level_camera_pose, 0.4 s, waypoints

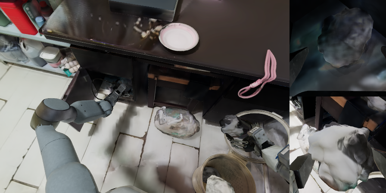R 357 630 206, -31 58 76, 79 -28 54, 80. L -135 971 632, 35 39 85, 76 42 -50, 101. Camera 1195, 0 88 48, 100 0 0
R589658302469558576579472554080 L466743408535539585576542450101

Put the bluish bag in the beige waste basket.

R589658302469558576579472554040 L471749421532539586577542452101
